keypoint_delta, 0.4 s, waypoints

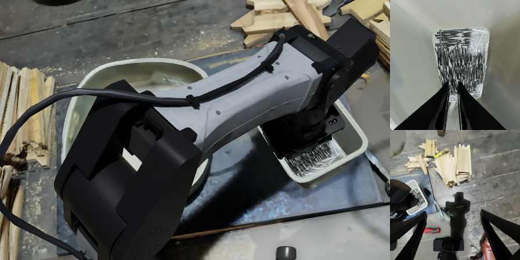R 288 403 251, 2 88 48, 100 1 -6, 98. L 43 669 288, -4 100 7, 91 1 41, 18. Camera 719, -15 89 43, 99 17 0

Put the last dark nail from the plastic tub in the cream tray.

R500500500 L499509501496499497504499501
